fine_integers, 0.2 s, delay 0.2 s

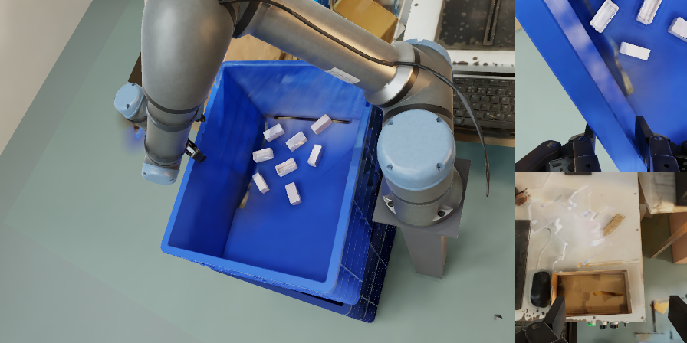R 377 -303 417, 46 1 -89, 2 -100 0, 87. L 20 865 -61, 0 0 -100, -46 -89 0, 37. Camera -282 156 864, 26 46 -85, 30 -87 -38
37661,-30278,41703,-30483,-262,-7509,8743,2013,86486,-6147,30506,-7426,-1,3717

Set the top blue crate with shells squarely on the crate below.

37662,-30277,41705,-30482,-262,-7510,8744,2417,86195,-5880,30454,-7766,-21,12
